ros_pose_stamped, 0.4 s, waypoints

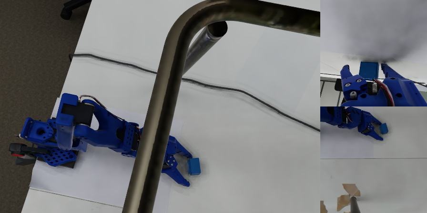R 264 16 11, 76 5 -64, -15 98 -10, 53. Camera 231 -113 688, -8 34 -94, 98 22 0
pose: {position: {x: 0.2636, y: 0.0158, z: 0.0114}, orientation: {x: -0.087, y: 0.902, z: -0.013, w: 0.422}}
gripper: {position: 0.0531}

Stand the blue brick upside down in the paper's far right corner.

pose: {position: {x: 0.2711, y: 0.0185, z: 0.0219}, orientation: {x: -0.138, y: 0.968, z: -0.024, w: 0.207}}
gripper: {position: 0.0538}
